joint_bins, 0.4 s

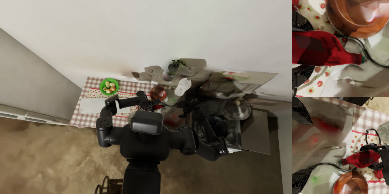R joints 24 -53 -6 -125 19 20 81, 274 -296 156, -2 34 -94, 100 4 0, 105. L joints -46 18 -82 -92 63 67 20, 312 -41 17, 11 -24 -96, -91 -42 0, 70. Camera -3 5 1350, 31 2 -95, 8 -100 1

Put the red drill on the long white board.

128 128 128 128 128 128 128 255 127 127 128 130 129 129 127 72
